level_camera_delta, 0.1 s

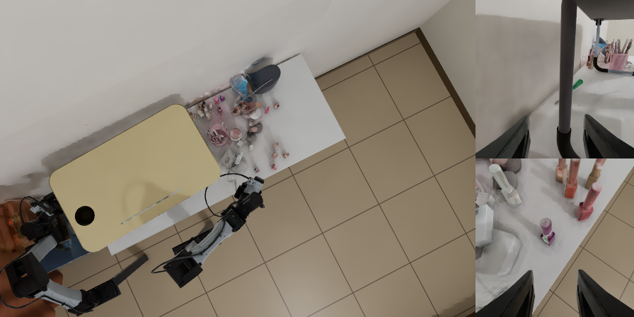R 76 1360 12, 31 73 61, 90 -1 -44, 40. L -708 1343 -18, 58 -4 81, 81 -1 -58, 49. Camera 1466, 1 100 9, 100 -1 0

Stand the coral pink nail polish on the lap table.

R531496519499497502499 L500500500500500500501
